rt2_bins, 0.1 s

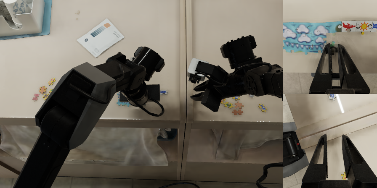R 420 -59 55, 20 61 -77, 95 -31 0, 19. L 413 89 15, 20 0 -98, 4 -100 1, 8. Camera 18 -7 862, 44 11 -89, 7 -99 -8

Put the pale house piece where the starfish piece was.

0 128 128 128 128 128 128 199 128 128 132 129 130 128 225
